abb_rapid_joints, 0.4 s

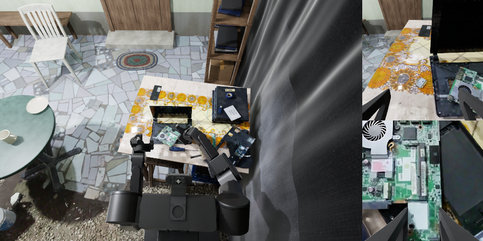R joints -35 9 39 -74 -31 22 68, 498 11 20, 28 41 -87, 83 -55 0, 36. L joints -1 -6 2 113 5 -1 -41, 449 233 118, 94 0 -33, -1 -100 -2, 86. Camera -105 -28 1265, 51 3 -86, 4 -100 -2
T_ROB_R: MoveAbsJ [-35.3,8.6,39.1,-73.8,-30.5,22.0,68.3], vmax, fine, tool0;
T_ROB_R: g_MoveTo 36.0;
T_ROB_L: MoveAbsJ [-0.9,-6.0,1.9,112.5,5.3,-0.7,-41.2], vmax, fine, tool0;
T_ROB_L: g_MoveTo 86.1;

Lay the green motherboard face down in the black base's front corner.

T_ROB_R: MoveAbsJ [-35.7,8.4,35.3,-80.1,-36.6,17.9,76.2], vmax, fine, tool0;
T_ROB_R: g_MoveTo 0.0;
T_ROB_L: MoveAbsJ [-4.5,-13.9,1.9,111.4,9.9,-10.0,-26.5], vmax, fine, tool0;
T_ROB_L: g_MoveTo 64.6;
